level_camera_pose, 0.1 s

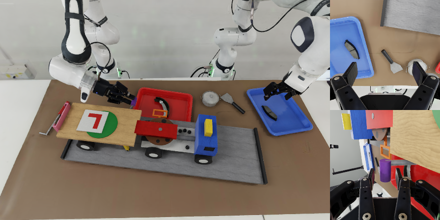R -137 685 548, 88 46 -12, -45 89 6, 40. L 488 612 511, -1 99 15, -100 0 -5, 87. Camera 907, 3 81 58, 100 -3 0
R466671387588546488455589506040 L622653378499599515400500495087

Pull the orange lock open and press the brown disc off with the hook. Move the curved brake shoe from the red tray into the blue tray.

R463665389587548490453588505040 L614657382502599516400503493082
